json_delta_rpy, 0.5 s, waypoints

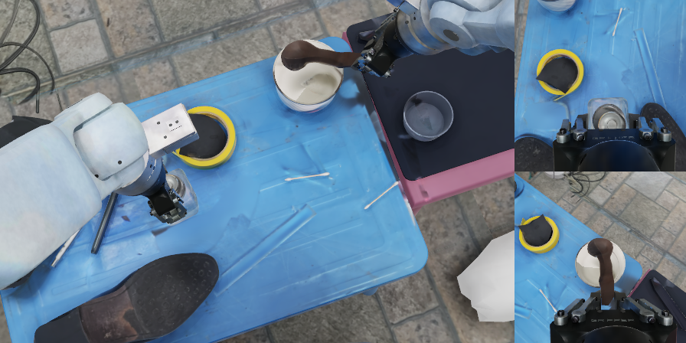R 481 -290 169, 30 17 -94, 51 -86 1, 18. L 437 24 122, 0 -18 -98, -100 1 0, 54. Camera 123 54 1196, 26 -13 -96, -46 -89 0

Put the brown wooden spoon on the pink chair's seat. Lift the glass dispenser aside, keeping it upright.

{"right": {"position": {"x": -2.4, "y": -1.2, "z": -0.7}, "rotation": {"roll": 0.0, "pitch": 0.4, "yaw": 0.0}, "grip": 0.00}, "left": {"position": {"x": -0.3, "y": -0.5, "z": -0.6}, "grip": 0.12}}
